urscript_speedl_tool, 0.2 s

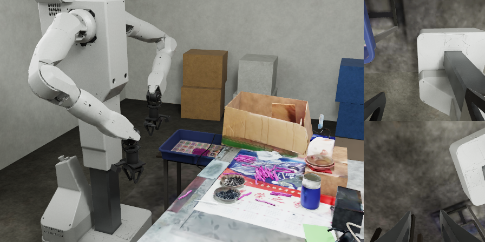R -218 841 1537, -1 100 0, -69 -1 72, 33. L -161 816 2066, -1 100 1, -36 0 -93, 89. Base. Camera 888, 0 34 94, 100 0 0

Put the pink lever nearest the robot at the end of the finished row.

speedl(in_tool([0.000, 0.000, 0.000, 0.00, 0.00, 0.00]), a=5) # right
rq_move(162) # right
speedl(in_tool([0.000, 0.000, 0.000, 0.00, 0.00, 0.00]), a=5) # left
rq_move(3) # left
set_base([0.047, 0.000, 0.00])
